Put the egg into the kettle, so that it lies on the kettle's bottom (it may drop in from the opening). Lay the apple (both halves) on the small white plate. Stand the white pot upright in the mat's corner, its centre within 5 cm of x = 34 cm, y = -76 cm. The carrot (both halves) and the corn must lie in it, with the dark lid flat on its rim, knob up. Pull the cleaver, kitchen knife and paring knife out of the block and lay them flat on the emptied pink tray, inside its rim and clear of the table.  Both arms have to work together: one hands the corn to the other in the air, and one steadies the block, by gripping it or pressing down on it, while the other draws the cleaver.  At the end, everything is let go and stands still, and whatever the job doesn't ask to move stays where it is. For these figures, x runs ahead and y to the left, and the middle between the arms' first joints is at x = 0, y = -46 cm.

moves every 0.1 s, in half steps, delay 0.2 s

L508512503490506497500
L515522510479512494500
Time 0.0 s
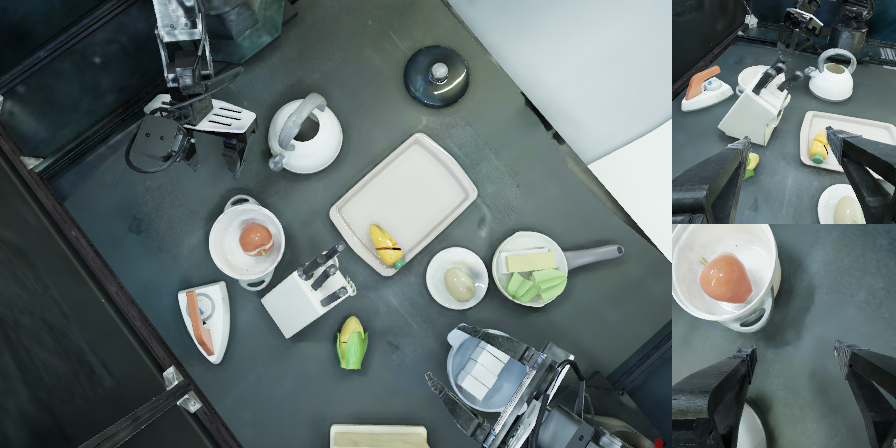C582 R455675294499580441405519527059 L533642234421526556555491583059

L526534515465520490500
L531538522457528489500
L531536522459530488500
L528534520462530487500
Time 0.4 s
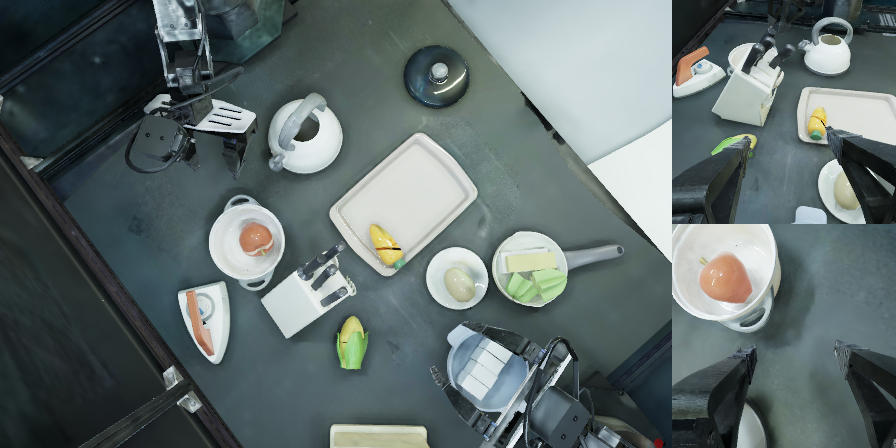C582 R455675294499580441405519527059 L538649235429542557563502578059

L528534520464532481500
L530538524465534477500
L533540523465536473500
L533540523464540471500
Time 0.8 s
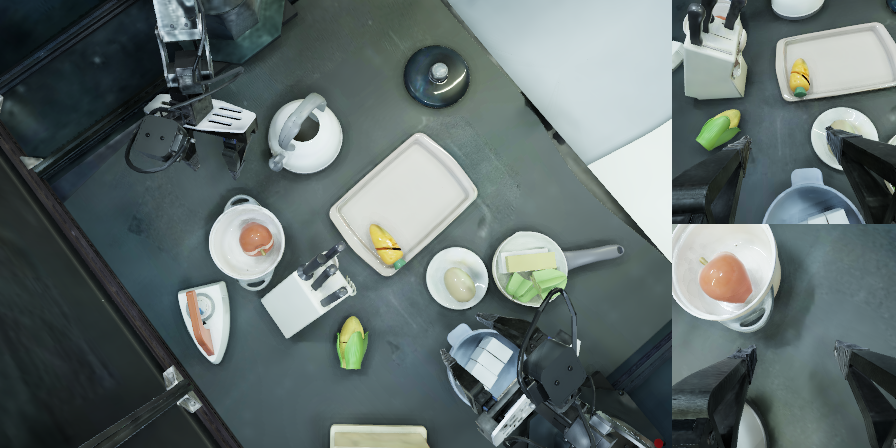C582 R455675294499580441405519527059 L544658238446563556579514560059

L534540522465542470500
L532538520469542468500
L525546527477536471500
L515552532483528476500
